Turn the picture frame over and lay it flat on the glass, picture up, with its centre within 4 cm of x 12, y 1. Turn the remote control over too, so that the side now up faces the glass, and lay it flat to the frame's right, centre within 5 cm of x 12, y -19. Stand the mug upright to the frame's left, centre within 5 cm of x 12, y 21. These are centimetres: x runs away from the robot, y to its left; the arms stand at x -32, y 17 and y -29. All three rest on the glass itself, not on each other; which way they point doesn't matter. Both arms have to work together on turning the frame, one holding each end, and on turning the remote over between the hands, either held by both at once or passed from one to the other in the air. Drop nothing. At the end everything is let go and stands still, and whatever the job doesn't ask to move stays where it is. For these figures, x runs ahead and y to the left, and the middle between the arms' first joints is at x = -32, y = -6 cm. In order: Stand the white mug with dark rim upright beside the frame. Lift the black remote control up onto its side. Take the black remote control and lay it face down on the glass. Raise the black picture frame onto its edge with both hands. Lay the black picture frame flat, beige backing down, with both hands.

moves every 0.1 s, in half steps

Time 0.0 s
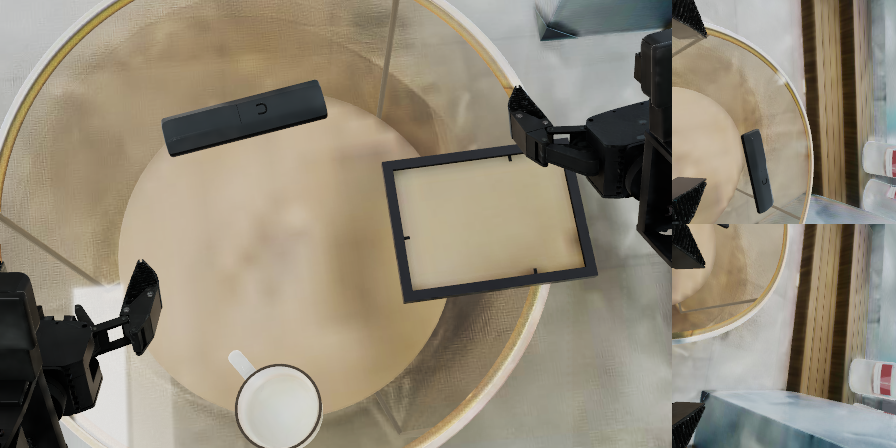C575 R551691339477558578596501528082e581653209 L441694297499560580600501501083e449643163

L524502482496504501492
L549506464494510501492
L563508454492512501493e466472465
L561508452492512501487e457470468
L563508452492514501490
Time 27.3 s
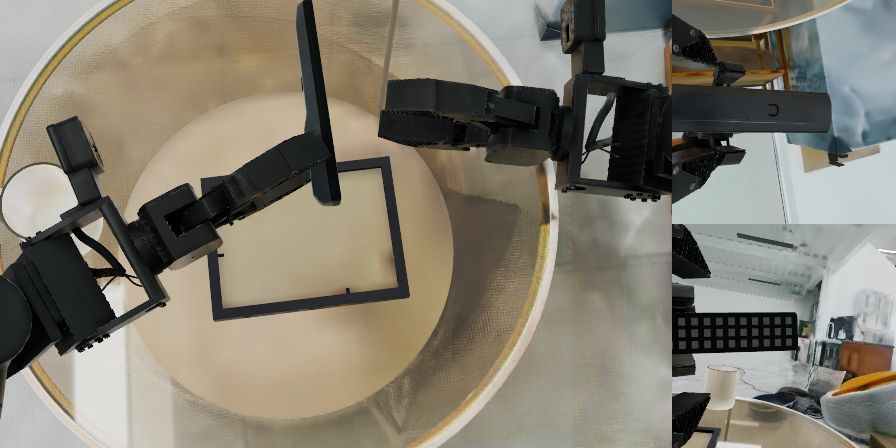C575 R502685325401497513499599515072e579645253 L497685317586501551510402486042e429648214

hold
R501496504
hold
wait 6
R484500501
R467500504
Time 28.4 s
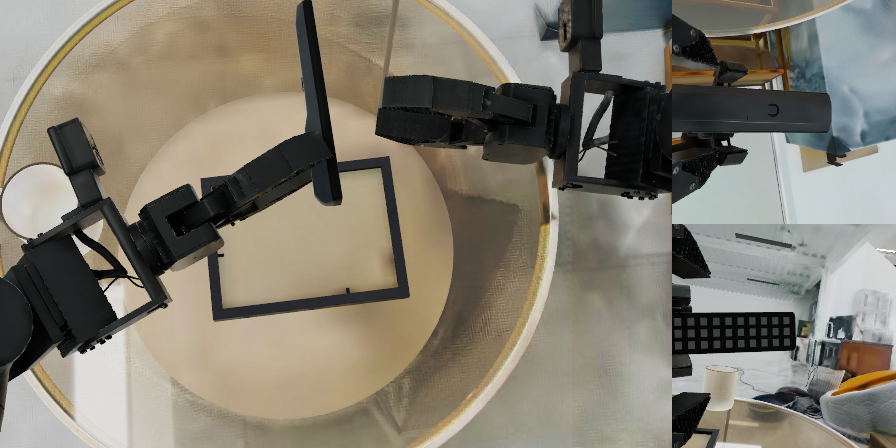C575 R501684326401496514498599514072e578645253 L497685317586501551509401486042e429648213

R459496505
R467498504
R473500503
R486502501e509496508
R487500502e513494506
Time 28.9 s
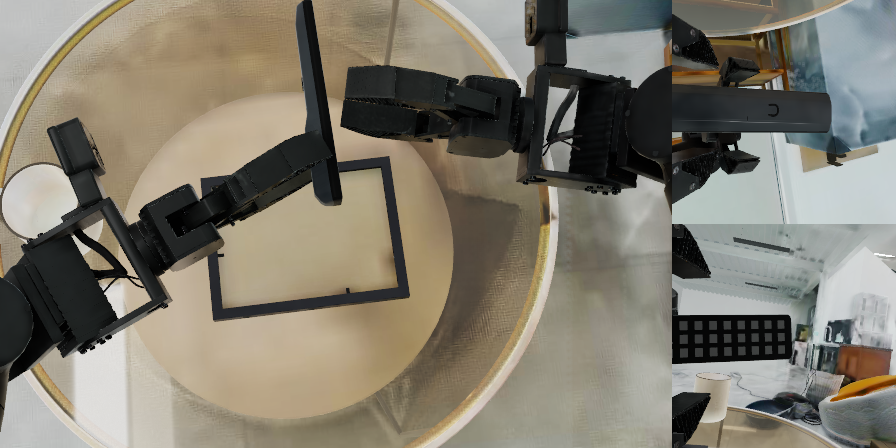C575 R494683327401495514497599514072e575645255 L497685317586501551509401486042e429648213

R488510498
R480502498
R482500501
R482500501
R486502499
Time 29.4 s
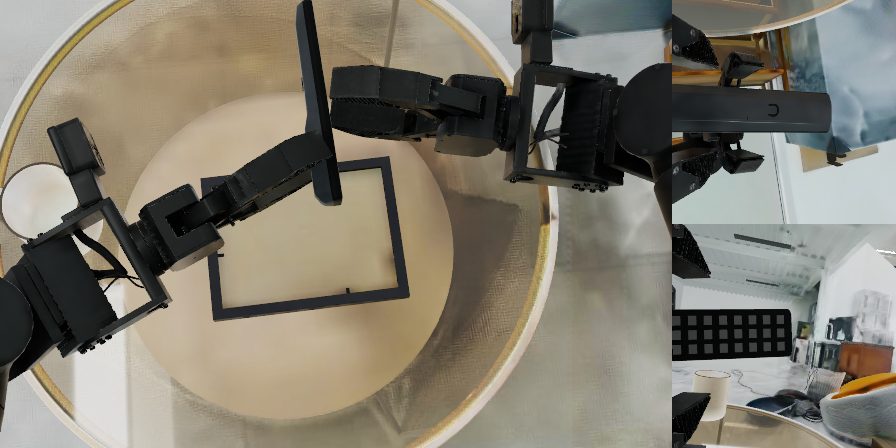C575 R491683327401496514498599514072e575644256 L497685317586501551509401486042e429648213

R490502498e509496506
R496502499e513496504
R499510496500498498460
R496504497500500500460
R498502498500500500463
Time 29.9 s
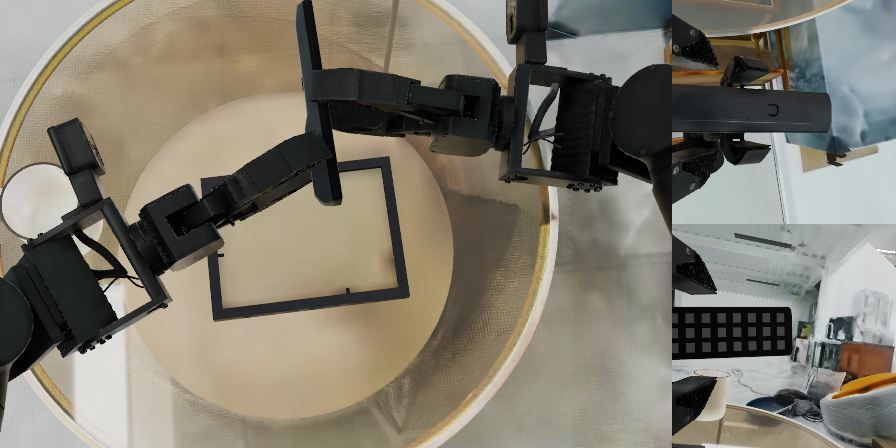C575 R490684328401496514498599515046e575644256 L497685317586501551510401486042e429648213

R500500498500500502481
R500500498500500500487
R500500500500500500487
R500500500500500500487
hold
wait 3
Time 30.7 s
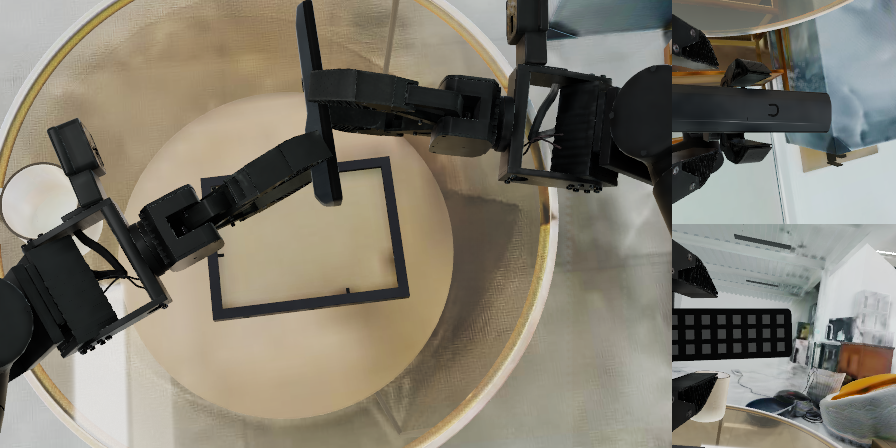C575 R490684327401496514498599515043e576644256 L497685317586501551509401486042e429649213

L500500500500500500514
L500500500500500500514
L500500500500500500512
L500502500500500500506
hold
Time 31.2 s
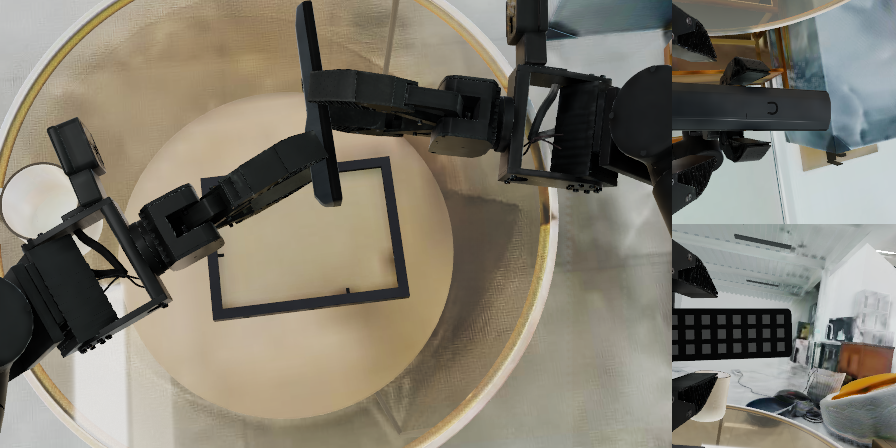C575 R490684327401496514498599515043e576644256 L497685317586500551509401486055e429648213

hold
hold
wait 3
L478500486500500500516
L456500474500500500516
R512508500502498486490 L441502467500500502512
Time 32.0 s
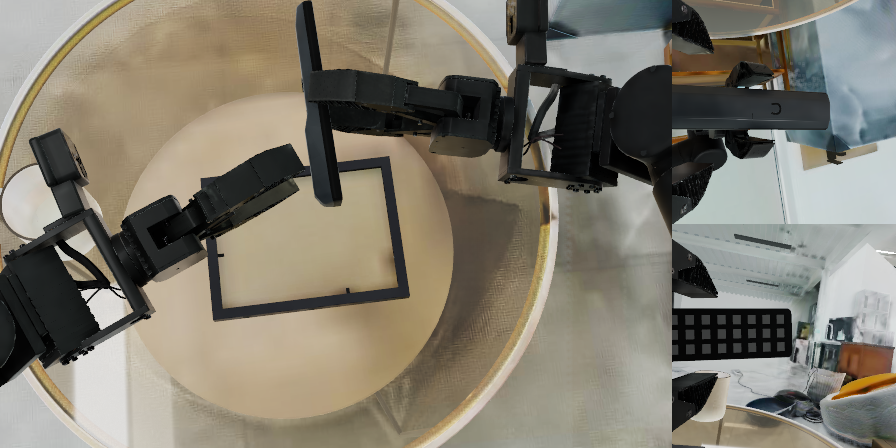C575 R490684327401498513500599515043e576644256 L492685314586500551509401486067e426647211

R527516499507498471490 L443500467500500502506
R536512502510498467490 L455514478494504513496
R533510500510498469490e543498489 L465530490487506526494
R532510502510498467490e542494493 L470530497486508532489
R531520495510496465490 L470526499486508532491
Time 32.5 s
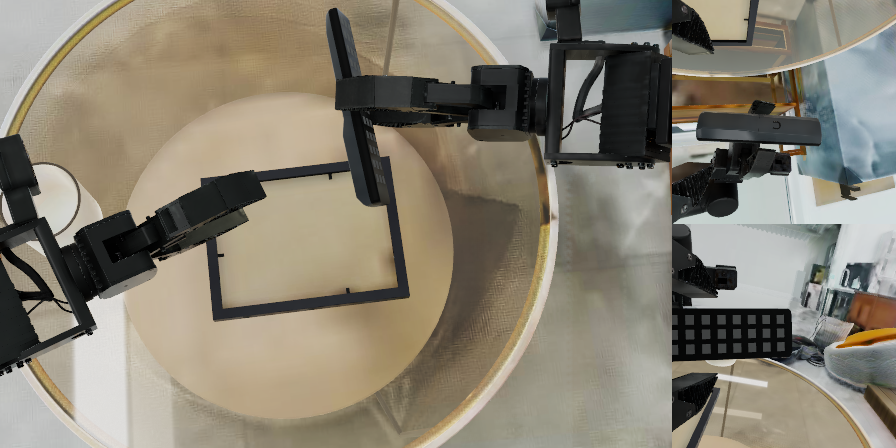C575 R499689328405527513529593522043e585644253 L483692309586521546527404494063e419644209

R527514495508494467490 L470528499486508532488
R533512500508496467490 L470526499488508530491
R534512504510498467490 L470528497486508532488
R532514504510498467490 L470528497486508532491
R533520500510496467490e526490505 L472526499486510530488
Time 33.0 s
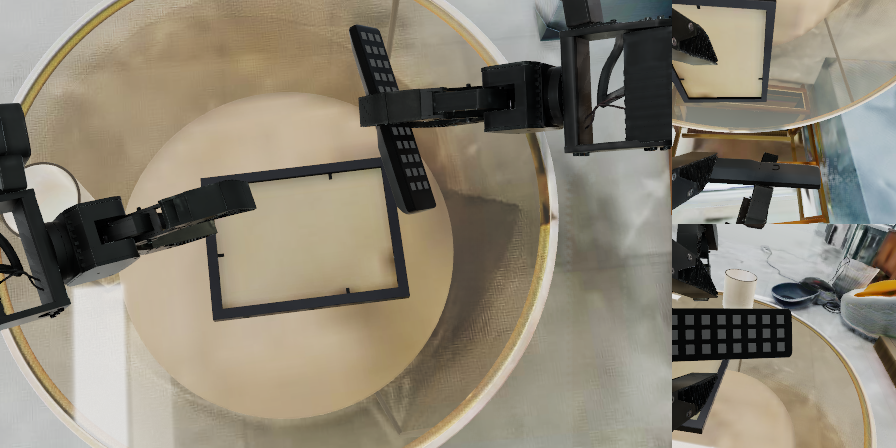C575 R507694327416552513554580528043e587644252 L476700307580549536551414503049e416641214

R534520502510496469490e529486507 L472528497486510532491
R536528502510496465490 L472528497486508532488
R531526497508496467490 L476528498486508530492
R533528500508496467490 L476528498486508530488
R534532502510496467490e515490509 L476528498484508530491
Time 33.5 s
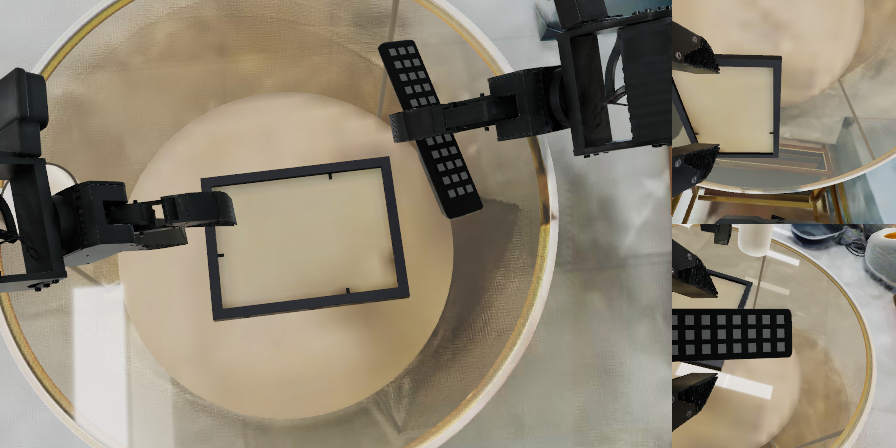C575 R518702328437576516575555536043e591642254 L468710306561576521576436509033e417639224

R534534502510496467490e519488509 L478528496484508530488e494478546
R538540501508496465490 L478530496486510530492e492474545
R535542498508496467490 L476550496486510532492
R535544500508496465490 L482564497484510532495
R537546499508496465490e503494509 L498538498491506519500
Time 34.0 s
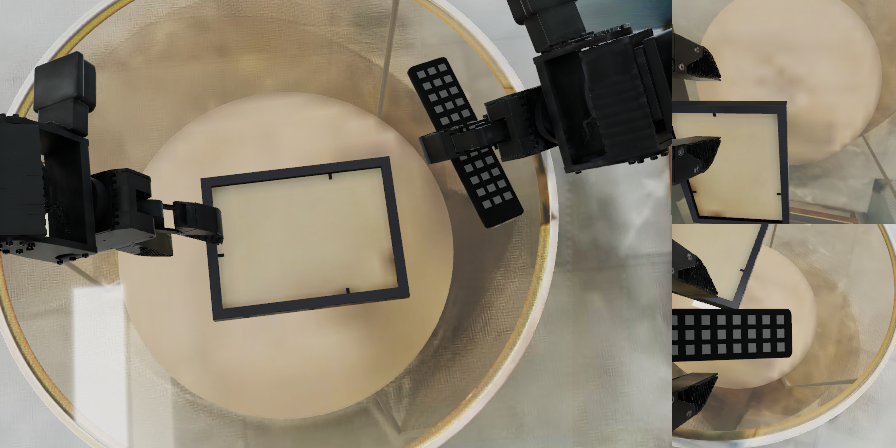C575 R528712328461590521587529540043e592641255 L463721305541591507590459510022e419636235

R533546498508496467490e504492511 L502508500497502506500
R538548501508496469490 Le483486503
R527540499506496477490 Le481484505
R520532502506498481490 L492500499
R512522500502500488490 L498500500
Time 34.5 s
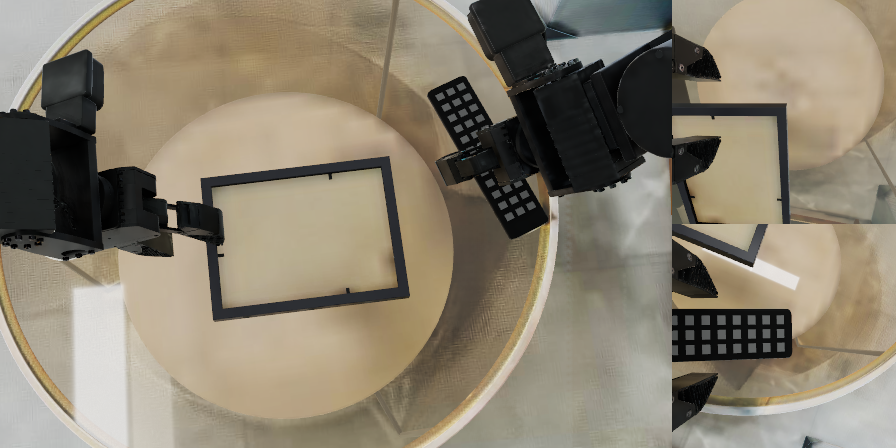C575 R536723328484595526590504544043e591640256 L463722305539592505592461510021e418634237

R504518501501500494490
R503518505e506492509
R500518502e506492509
R506516503501498496490 Le483488503
R504514503 Le483486503
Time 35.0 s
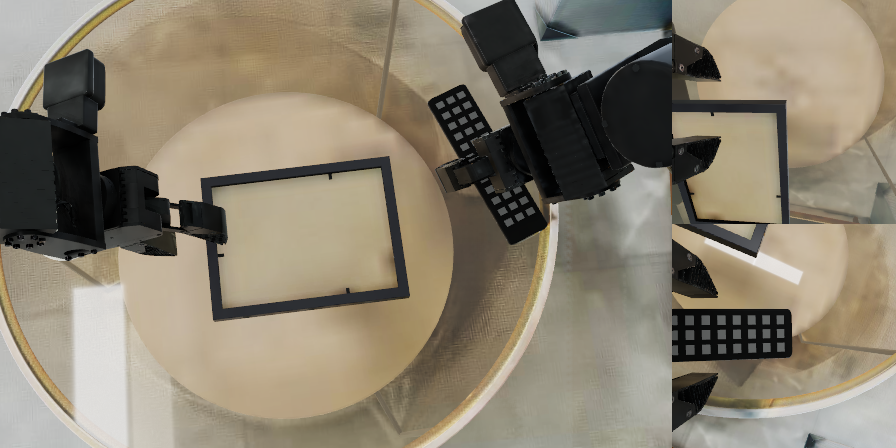C575 R537727328486596526590501544043e591640257 L463722305539592505591460510021e417633237

R502514502 L496502499
R502514502502500498490
R502510502
R500506500
hold
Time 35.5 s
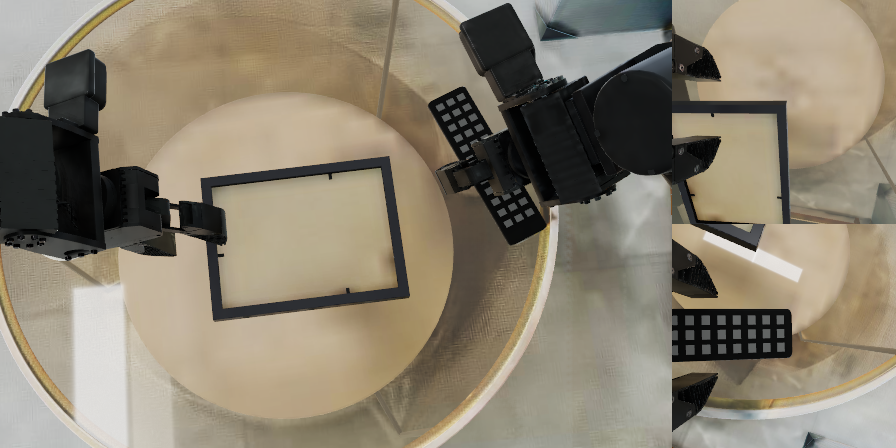C575 R537729328486595527590500544043e591640257 L463722305539592505591461510021e416633238

hold
hold
hold
hold
hold
R500500500500500500520
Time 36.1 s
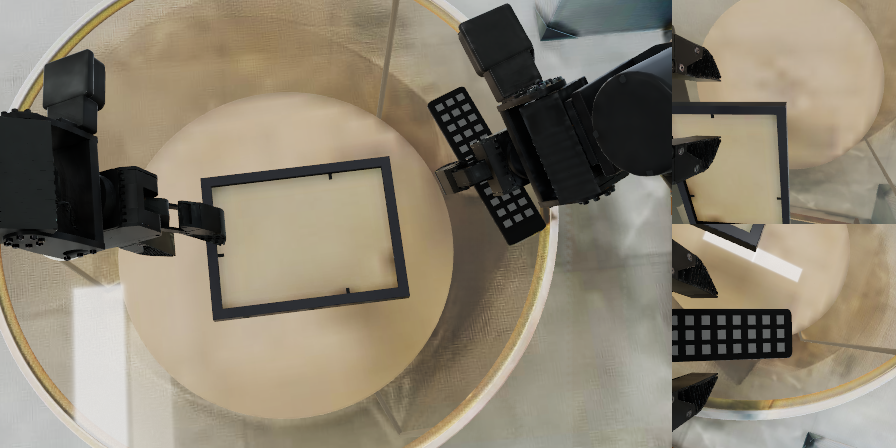C575 R537729328487595527590500544044e591640257 L463722305539592505592461510021e416632238

R500500500500500500520
R500500500500500500517
R500500500500500500508
hold
hold
